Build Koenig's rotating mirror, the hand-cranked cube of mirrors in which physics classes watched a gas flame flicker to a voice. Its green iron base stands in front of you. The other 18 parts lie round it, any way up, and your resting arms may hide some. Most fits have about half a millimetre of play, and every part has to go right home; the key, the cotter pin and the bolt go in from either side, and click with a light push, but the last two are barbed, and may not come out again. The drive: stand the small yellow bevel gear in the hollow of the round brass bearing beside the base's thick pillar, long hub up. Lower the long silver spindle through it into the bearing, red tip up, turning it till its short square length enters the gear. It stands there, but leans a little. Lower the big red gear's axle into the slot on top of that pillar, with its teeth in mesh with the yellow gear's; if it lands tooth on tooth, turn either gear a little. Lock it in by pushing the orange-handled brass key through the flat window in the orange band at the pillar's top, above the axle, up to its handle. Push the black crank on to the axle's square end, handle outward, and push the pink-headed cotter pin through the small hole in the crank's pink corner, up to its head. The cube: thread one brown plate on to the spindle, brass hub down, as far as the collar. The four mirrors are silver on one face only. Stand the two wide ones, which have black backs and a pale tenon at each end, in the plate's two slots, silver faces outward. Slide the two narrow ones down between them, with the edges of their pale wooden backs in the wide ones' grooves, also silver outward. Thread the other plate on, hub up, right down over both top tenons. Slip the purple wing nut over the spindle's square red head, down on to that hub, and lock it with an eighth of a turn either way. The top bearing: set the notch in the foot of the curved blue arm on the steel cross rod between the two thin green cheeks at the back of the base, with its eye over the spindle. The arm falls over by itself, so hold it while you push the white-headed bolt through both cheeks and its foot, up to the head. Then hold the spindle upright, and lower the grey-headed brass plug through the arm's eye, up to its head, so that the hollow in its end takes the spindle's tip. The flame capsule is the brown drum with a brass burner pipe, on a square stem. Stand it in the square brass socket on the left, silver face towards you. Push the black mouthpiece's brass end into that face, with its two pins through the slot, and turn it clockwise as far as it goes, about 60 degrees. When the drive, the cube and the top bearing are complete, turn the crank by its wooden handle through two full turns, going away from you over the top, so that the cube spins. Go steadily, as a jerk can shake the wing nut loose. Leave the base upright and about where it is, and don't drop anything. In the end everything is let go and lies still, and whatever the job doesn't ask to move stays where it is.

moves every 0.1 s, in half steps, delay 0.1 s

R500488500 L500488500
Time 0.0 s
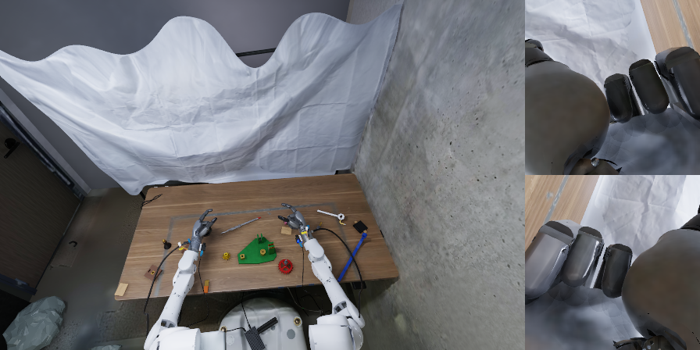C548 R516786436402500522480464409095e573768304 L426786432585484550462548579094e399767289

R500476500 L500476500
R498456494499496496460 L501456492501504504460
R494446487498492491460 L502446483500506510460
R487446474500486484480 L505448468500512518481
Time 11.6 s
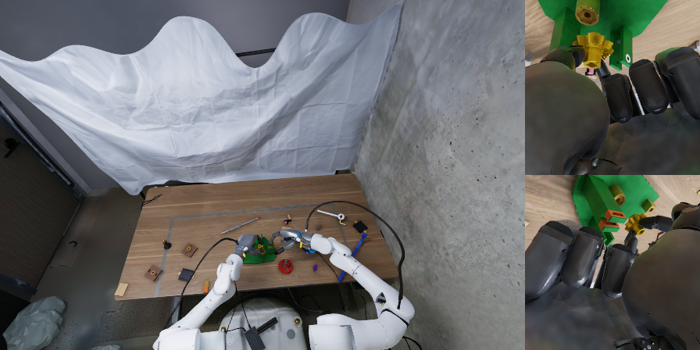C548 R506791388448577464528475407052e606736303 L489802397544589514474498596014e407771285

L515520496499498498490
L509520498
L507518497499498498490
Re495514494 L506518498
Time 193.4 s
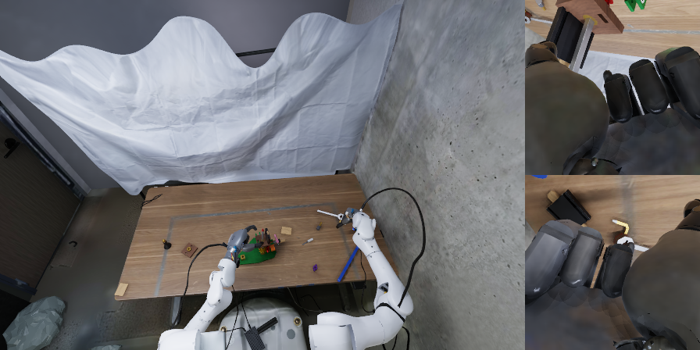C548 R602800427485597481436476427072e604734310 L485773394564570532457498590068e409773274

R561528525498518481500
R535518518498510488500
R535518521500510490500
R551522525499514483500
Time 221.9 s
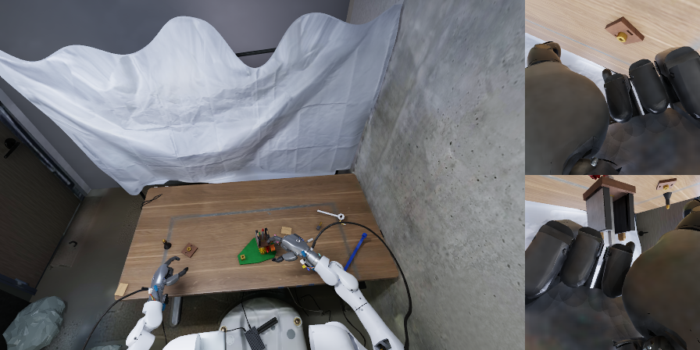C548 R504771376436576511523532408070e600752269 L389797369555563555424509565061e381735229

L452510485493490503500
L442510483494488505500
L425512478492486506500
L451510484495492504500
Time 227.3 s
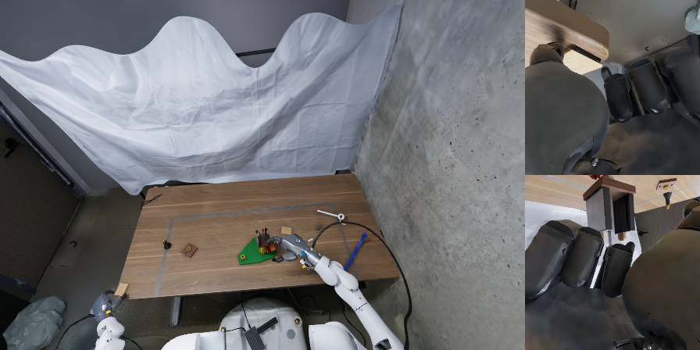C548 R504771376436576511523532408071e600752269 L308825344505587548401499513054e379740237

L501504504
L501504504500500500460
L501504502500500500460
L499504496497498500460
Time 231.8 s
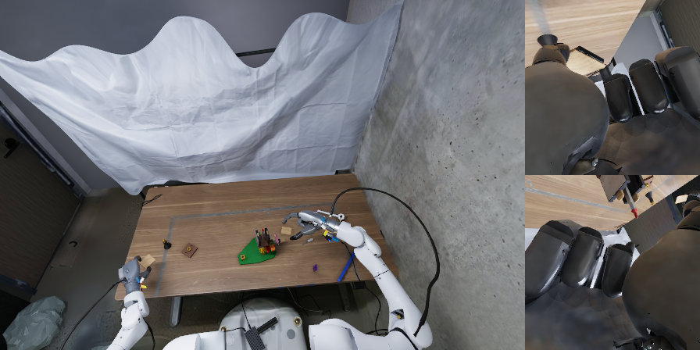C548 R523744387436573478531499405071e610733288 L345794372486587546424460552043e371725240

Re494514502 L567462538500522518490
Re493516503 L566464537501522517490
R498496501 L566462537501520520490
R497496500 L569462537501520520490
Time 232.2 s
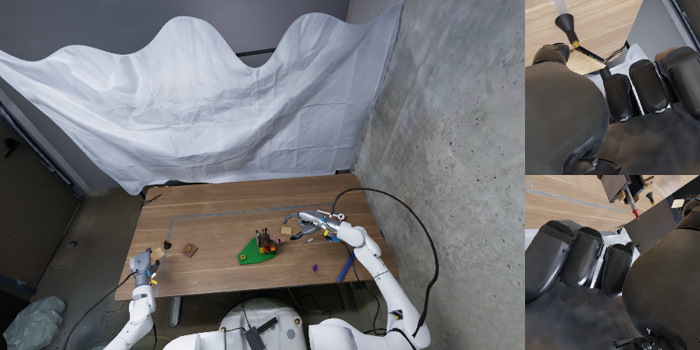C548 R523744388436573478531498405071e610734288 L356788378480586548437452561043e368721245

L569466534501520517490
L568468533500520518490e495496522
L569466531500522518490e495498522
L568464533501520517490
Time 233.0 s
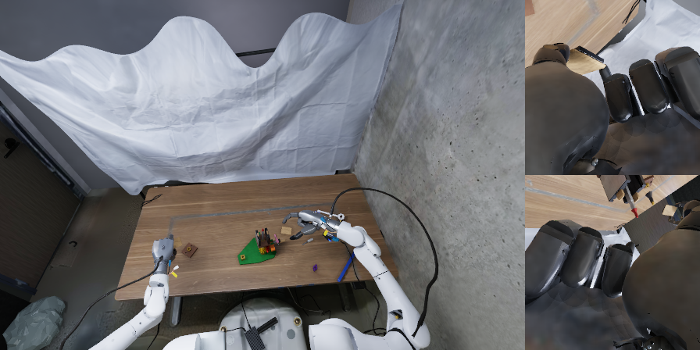C548 R523744387435573478531499405071e610735288 L380777389470580551470441575043e365716257

L572464532501522517490
L568464530501520517490
L567462528502520519490e497496528
L572462529504522520490e499500527
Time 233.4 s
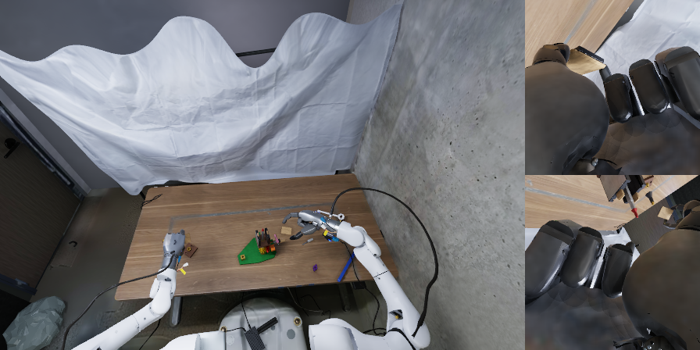C548 R523744387436573478531499405071e610735288 L392773394467577554487440579043e364713263

L567468525503520516490
L569468524501522517490
L574466525501524520490
L567466523501520517490e500518516
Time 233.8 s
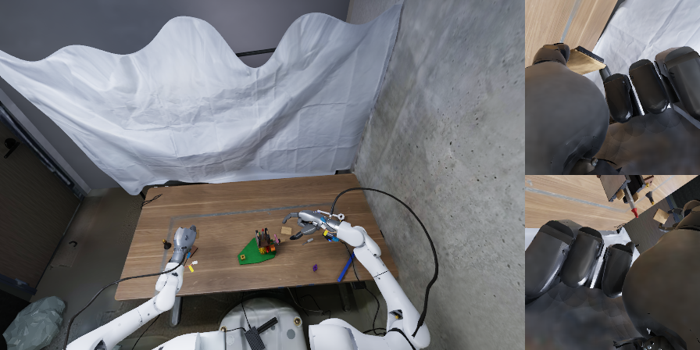C548 R523744387436573478531499405071e610735288 L404769398465574558506440580043e363713268

L569464524503520516490e499520521
L573464523502522519490
L569466521504520517490
L569464521504520517490e507550512
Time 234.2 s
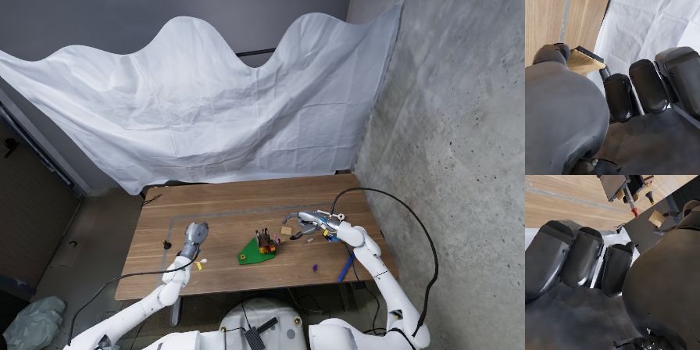C548 R523744387436573478531499405071e610735288 L416765401463570562524443579043e363717272

L575466519502522519490e511562517
L566464518503520516490
L566464518503520516490
L572466519502522519490e516548539
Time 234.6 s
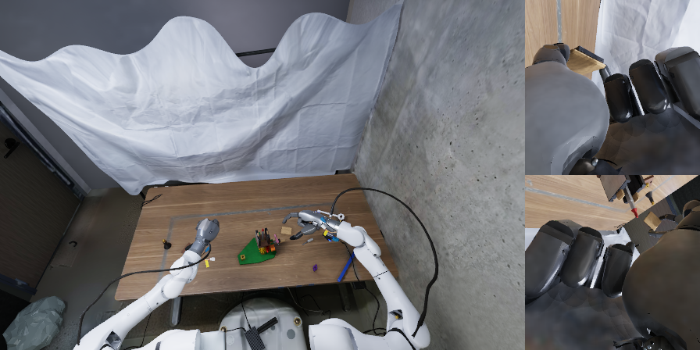C548 R523744387436573478531499405071e610735288 L428762404463566565541448575043e365727276

L567468515503520516490e519548536
L567466515503520516490
L571468514504522520490
L565468514504520517490
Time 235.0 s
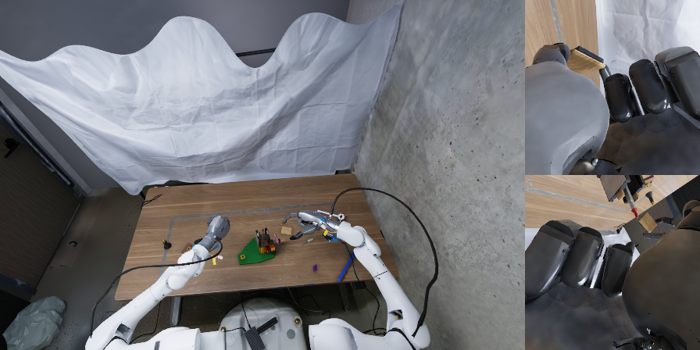C548 R523744387436573478531499405071e610735288 L441759406463562570557456569043e368734284

L567470513503520516490
L571472512501522520490
L563474511502520519490
L566472511504520517490
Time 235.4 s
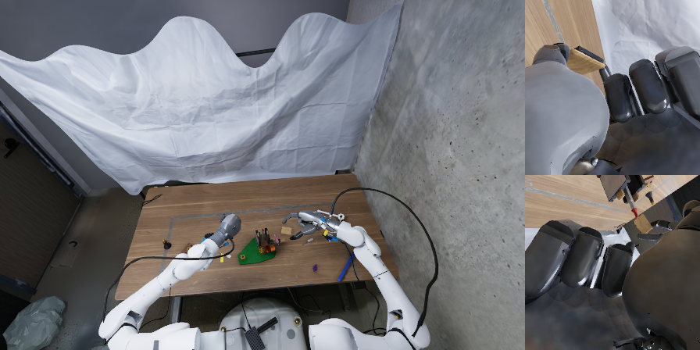C548 R523744387436573478531499405071e610735288 L453756407465558574571465561043e372737296

L570476510501522520490
L565476507501520517490
L565474507504520517490
L572478506501522520490
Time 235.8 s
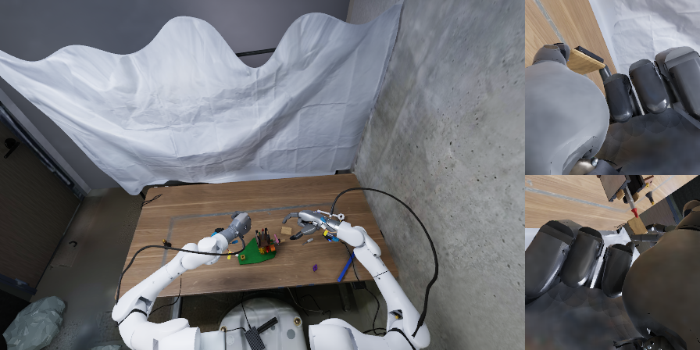C548 R523744387436573478531499405071e610735288 L465754408468554578582475551043e378737309

L565480504501518517490
L563478505504518517490
L571484502501522520490
L564484500501520517490
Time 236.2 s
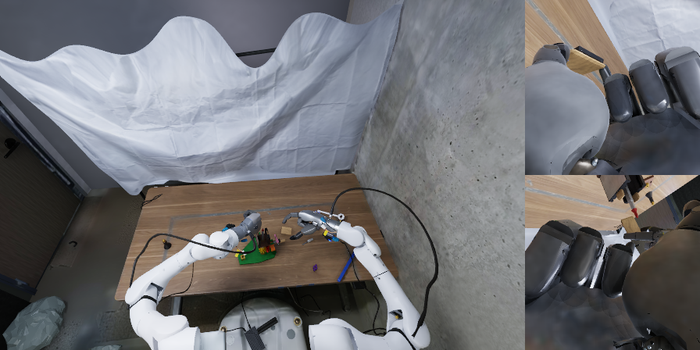C548 R523744387436573478531499405071e610735288 L477753409471551581590487541043e385736321

L554488497501516514490
L545496492501514514490
L545498489502514512490
L532496492502510509490
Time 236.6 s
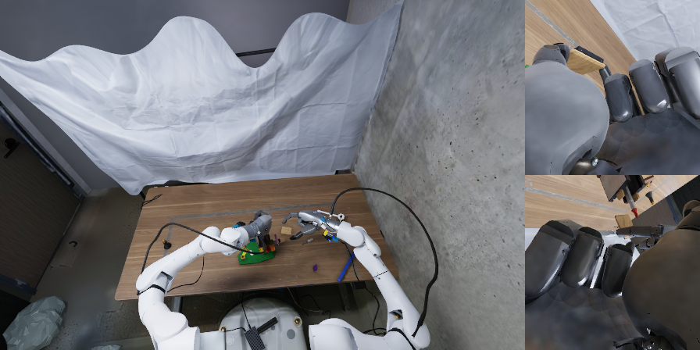C548 R523744387436573478531499405071e610735288 L488752407475548584595496531043e392733330

L519502492501506504490
L512506490500504503490
L510508490500504503490
L511508488
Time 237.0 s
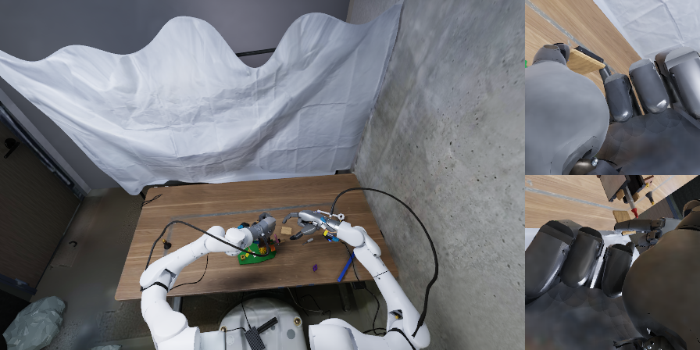C548 R523744387436573478531499405071e610735288 L491754406476548584596500528043e395732332

L510506490501504502490
L506506488
L503508487
L501506492
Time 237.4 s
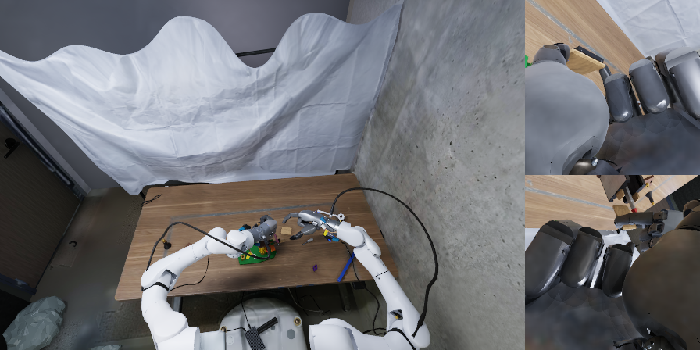C548 R523744387436573478531499405071e610735288 L492756404476547585596501526043e395733332

L502500496
L502496499
L503496500
L503496500
L502496499
L502494499
L502494499
L502494499
L502494499
L502494499
L501496502
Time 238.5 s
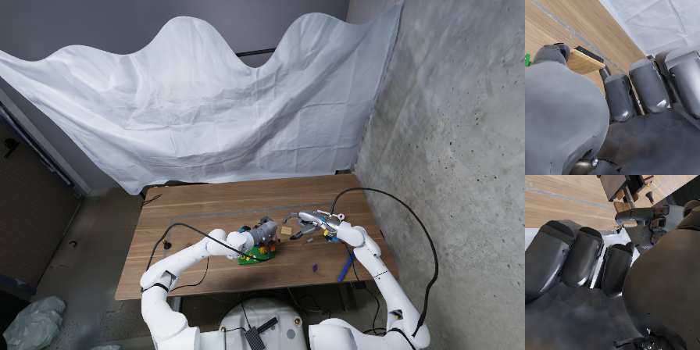C548 R523744387436573478531499405071e610735288 L492757403477547585597501526043e395734331

hold
hold
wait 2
L496500501503502500490
L493504501504504499490
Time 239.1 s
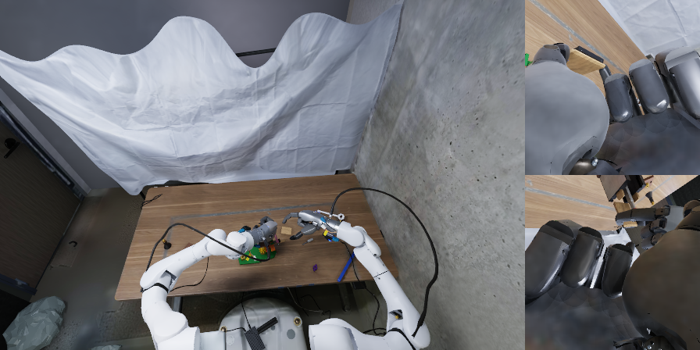C548 R523744387436573478531499405071e610735288 L492756403477547585597501525043e395734331

L493508498
L495512497502502499490
L499510498
L500512497
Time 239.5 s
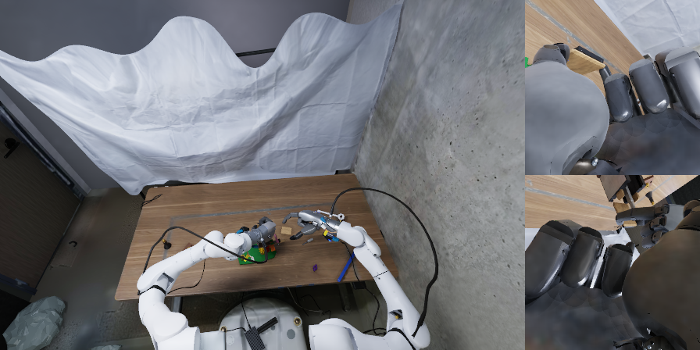C548 R523744387436573478531499405071e610735288 L491757404479545587597499524043e392734329

L502512496
L502518496
L501522494
L501526492
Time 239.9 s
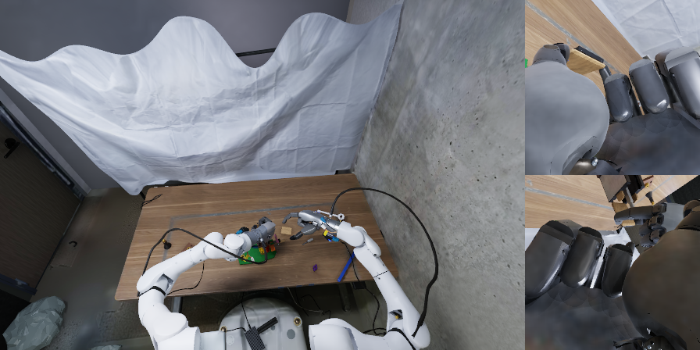C548 R523744387436573478531499405071e610735288 L491758405479544587597498524043e392735328

L500500500500500500490
L500500500
hold
hold
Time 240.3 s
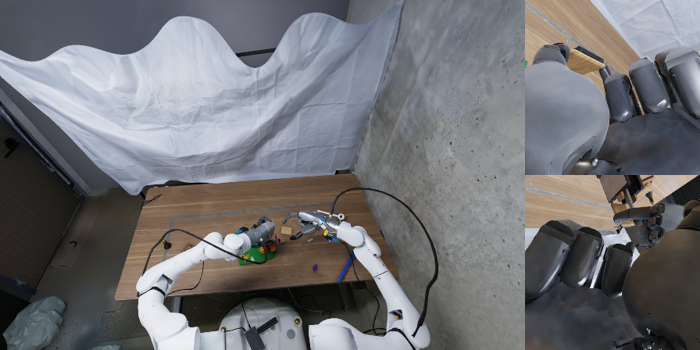C548 R523744387436573478531499405071e610735288 L490758405479544587597498525043e392735328

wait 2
L502500499
L502496499
L502494499
L500490500496502498490
L498492501493504498490
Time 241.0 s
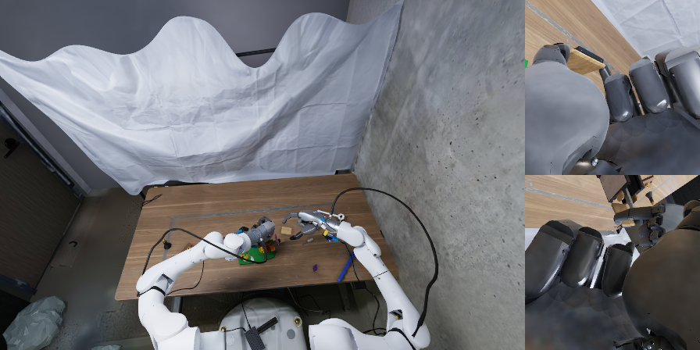C548 R523744387436573478531499405071e610735288 L490758405479545587597499524043e392735328

L497492503490504498490
L494494505493504498490
L495492507496502498490
L495494504
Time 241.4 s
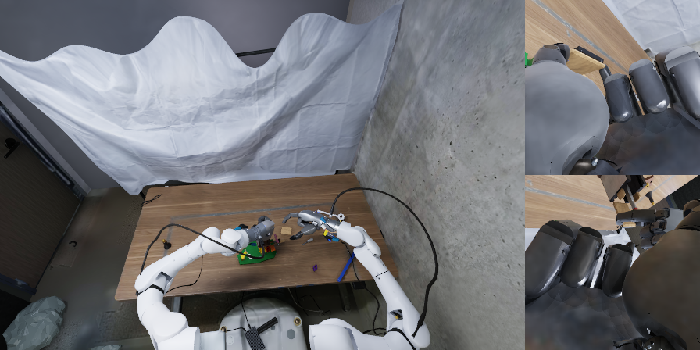C548 R523744387436573478531499405071e610735288 L491757404483550585598498520043e391733329

L497494503
L500496503
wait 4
L502498496501498502490
L505500493504496502490
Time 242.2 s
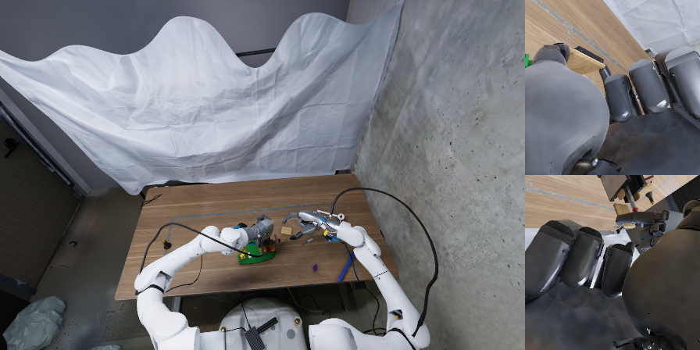C548 R523744387436573478531499405071e610735288 L490757405482550585598499521043e391732329

L510504487505496503490
L512508483505494506490
L510508484503496503490
L510510490
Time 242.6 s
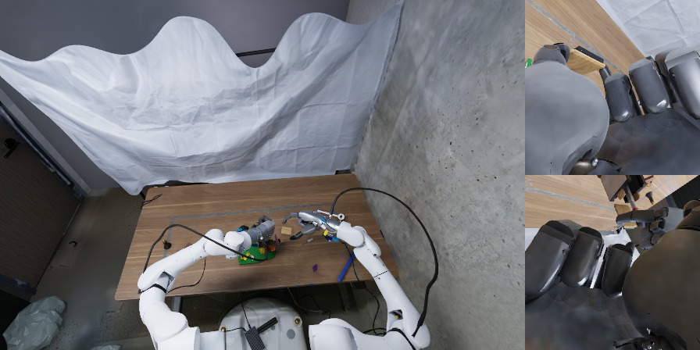C548 R523744387436573478531499405071e610735288 L490757404477546586597501525043e393734330

L503512495
L502512496
L500512497
L500516497
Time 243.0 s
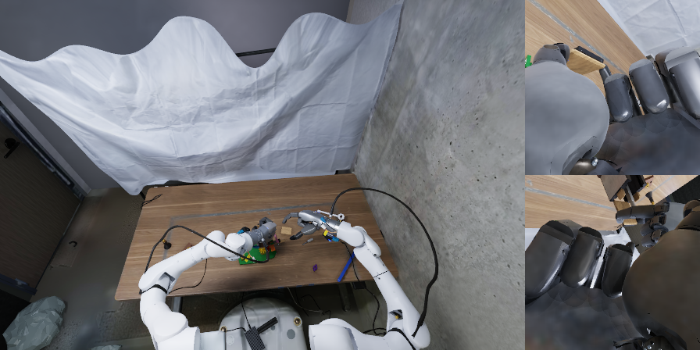C548 R523744387436573478531499405071e610735288 L491758403477546586597500525043e394735330

L499520496
L499526493
L501530492
L500500500500500500490
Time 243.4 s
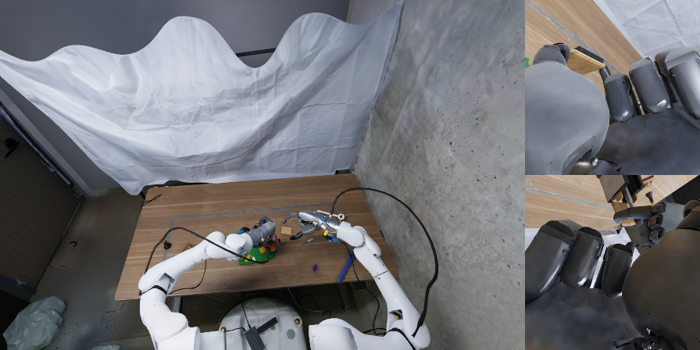C548 R523744387436573478531499405071e610735288 L491758405477545587597499526043e393735329

L500500500
hold
hold
hold
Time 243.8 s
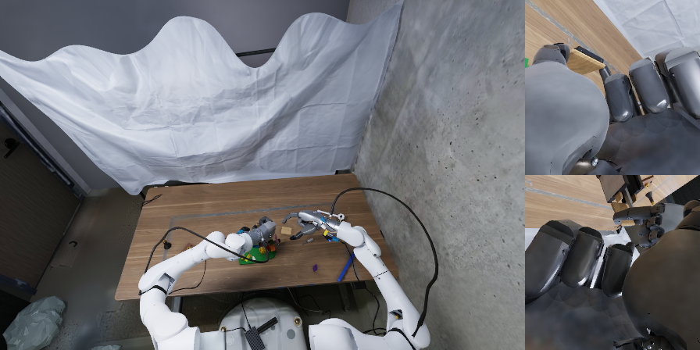C548 R523744387436573478531499405071e610735288 L491758405477545586597499526043e394735329

hold
L498502501493500501490
L498502504484500503490
L499502506487500503490
L499502506
L500504500
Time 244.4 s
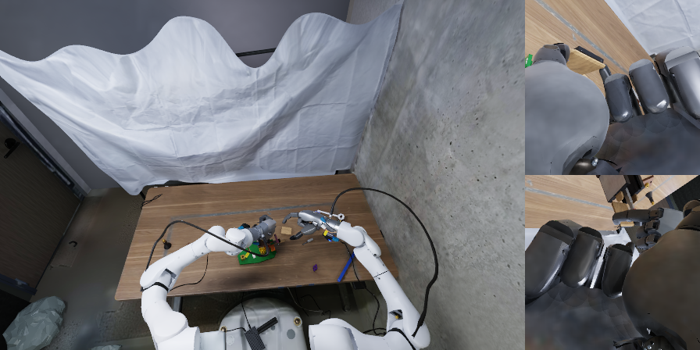C548 R523744387436573478531499405071e610735288 L491758406477551583597502526043e395733332

L503504495
L502504493
L501506492
L498506494
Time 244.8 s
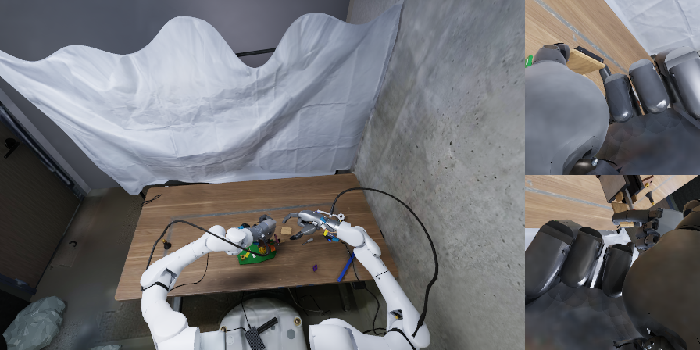C548 R523744387436573478531499405071e610735288 L491758405477550583597502526043e395733332

L496506498
L496508501
L497508503
L500508503
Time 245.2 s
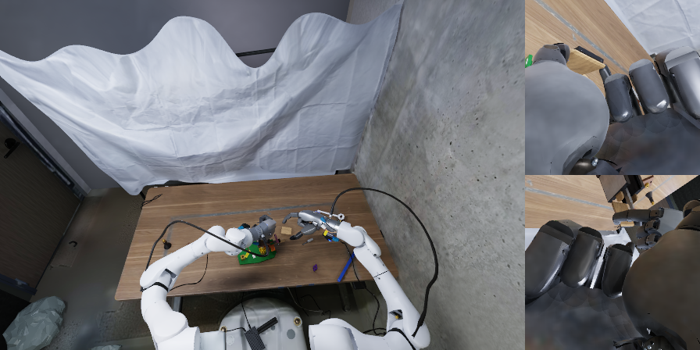C548 R523744387436573478531499405071e610735288 L491758405477550583597502526043e395733332

L503508500
L503506495
L504506492
L501506492
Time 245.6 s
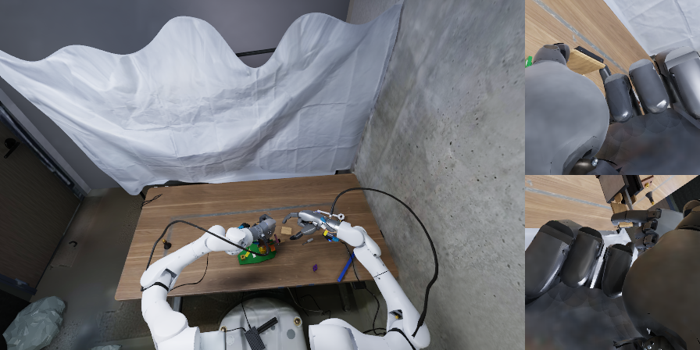C548 R523744387436573478531499405071e610735288 L491758406476550583596502526043e395733332

L501506492
L499506496
L500508497
L500508497
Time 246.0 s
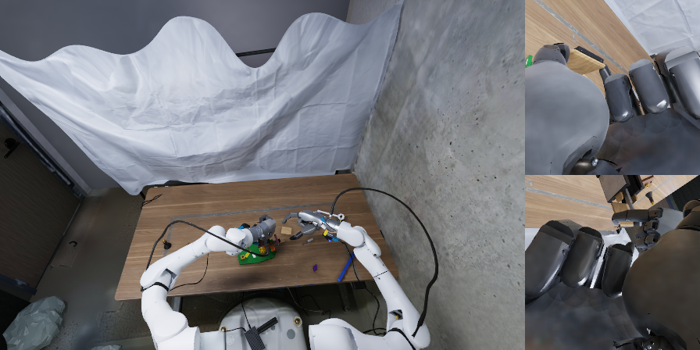C548 R523744387436573478531499405071e610735288 L491758406477550583597502526043e395733332

L497508497
L497508497
L499508496
L500500500
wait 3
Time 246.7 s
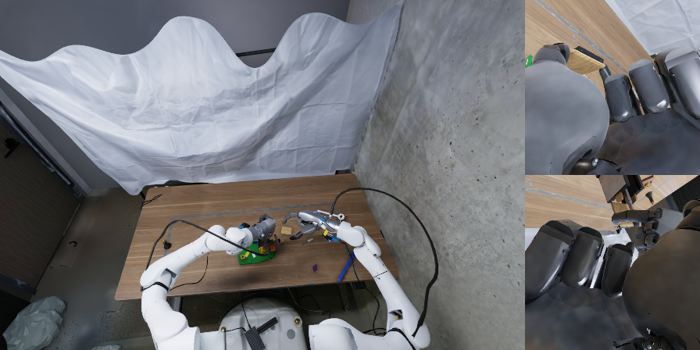C548 R523744387436573478531499405071e610735288 L491758406477551583597502526043e395733332

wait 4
L500498500
L500494500
L497492500502500499490
L494490499503502497490
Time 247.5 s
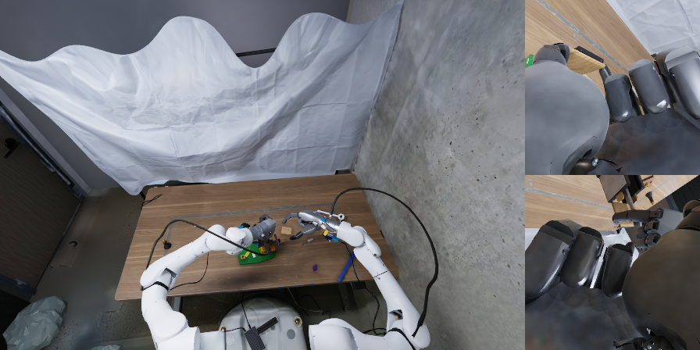C548 R523744387436573478531499405071e610735288 L491758405477551583597502526043e395732332

L494492499
L493494501502500496490
L496496501
L497496503
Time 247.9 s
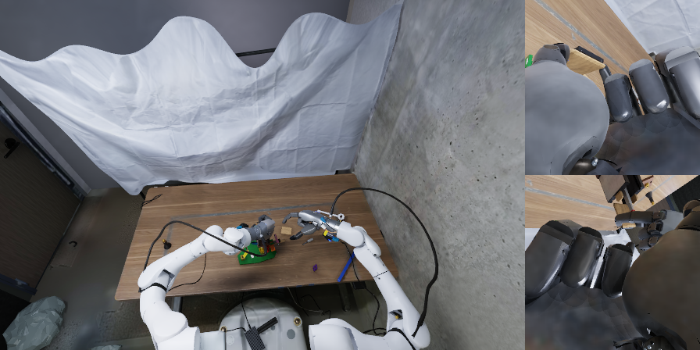C548 R523744387436573478531499405071e610735288 L490757405479551583597501524043e393732331

L500496503
L500496503
L500496503
L500496503
L500496503
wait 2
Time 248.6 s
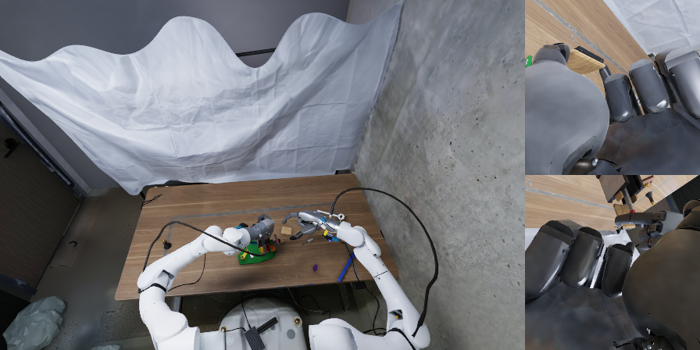C548 R523744387436573478531499405071e610735288 L490757405479551584597500525043e393733330

hold
L502502499503502500490
L505504496504504502490
L505510493
L505514493501502502490
L502514496
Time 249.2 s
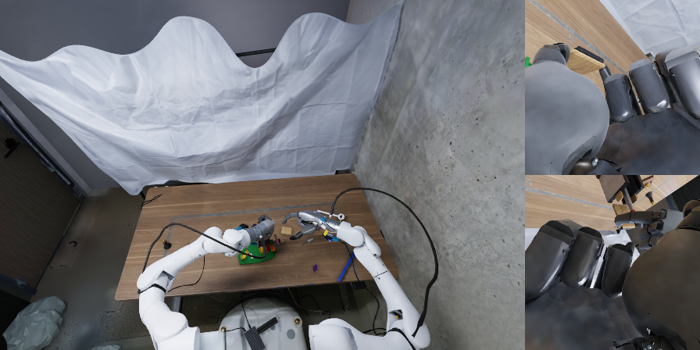C548 R523744387436573478531499405071e610735288 L490757405480548585597500523043e393733330

L502514496
L500514497
L502520496
L501524494
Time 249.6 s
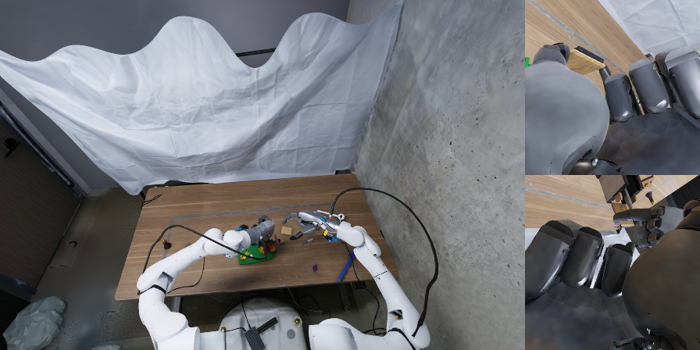C548 R523744387436573478531499405071e610735288 L490758406480547586597499523043e392734329

L501530492
L500500500500500500490
L500500500
hold
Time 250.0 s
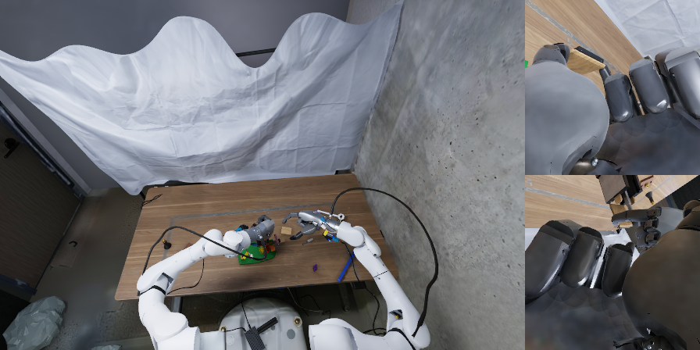C548 R523744387436573478531499405071e610735288 L490758406479546586597499524043e392735329

hold
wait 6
L502498499
L502496499
L498494501497502500490
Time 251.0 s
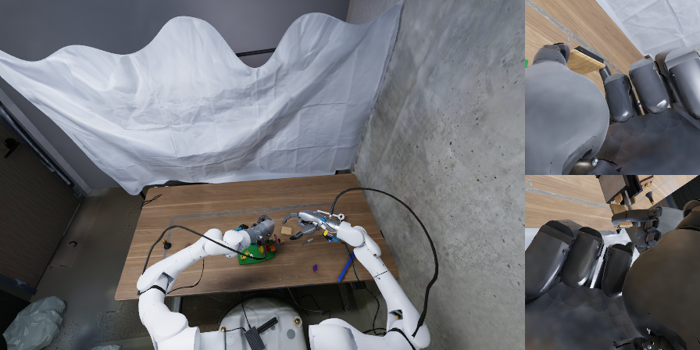C548 R523744387436573478531499405071e610735288 L490758406480547586597499524043e392734329

L497492503496504498490
L495492507494506499490
L492492509493506501490
L492492509494504499490
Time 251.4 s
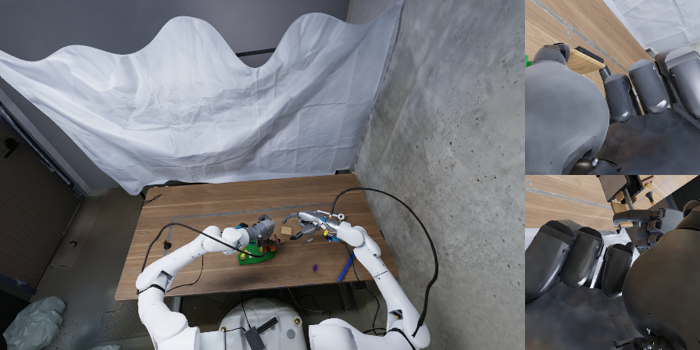C548 R523744387436573478531499405071e610735288 L491758406483551585598500519043e392732330

L492492509496504498490
L494492508
L494492508
L497492505
